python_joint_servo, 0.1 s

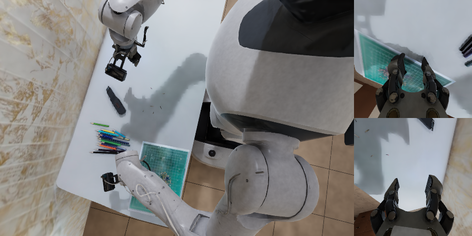R joints -15 -58 14 -98 -30 -12 88, 432 -96 171, 18 5 -98, 96 -25 16, 71. L joints 74 -44 -58 -100 49 56 -75, 340 369 18, 11 24 -96, 45 -88 -17, 40. Camera 170 210 851, 3 -15 -99, -98 -18 0
right.servo_j([-0.268, -1.008, 0.240, -1.713, -0.523, -0.210, 1.527])
right.gripper.move(0.071)
left.servo_j([1.290, -0.771, -1.017, -1.740, 0.847, 0.969, -1.306])
left.gripper.move(0.040)

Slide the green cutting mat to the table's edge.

right.servo_j([-0.212, -1.033, 0.174, -1.678, -0.485, -0.209, 1.506])
right.gripper.move(0.070)
left.servo_j([1.304, -0.788, -1.039, -1.737, 0.875, 0.952, -1.319])
